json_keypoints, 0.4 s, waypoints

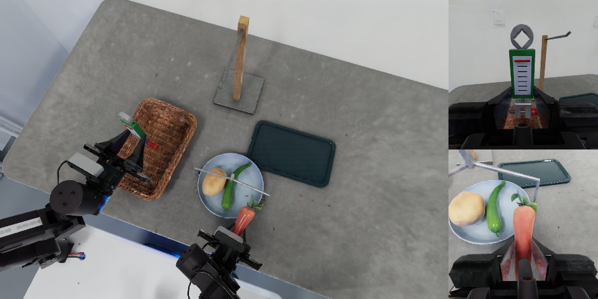R 208 -160 57, 72 -14 -68, -19 -98 1, 27. L 329 135 235, 98 -17 1, -17 -98 -1, 36. Camera 190 -126 805, 29 9 -95, 31 -95 0
{"right": {"points": [121.6, -142.6, 138.1, 212.7, -136.8, 56.8, 203.8, -182.9, 57.1]}, "left": {"points": [211.0, 155.5, 234.6, 324.3, 106.9, 235.2, 334.0, 162.2, 235.6]}}

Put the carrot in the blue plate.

{"right": {"points": [200.6, -131.3, 135.1, 290.1, -133.8, 54.1, 285.6, -160.0, 54.3]}, "left": {"points": [211.0, 155.6, 234.6, 327.5, 124.8, 235.3, 330.9, 144.5, 235.4]}}
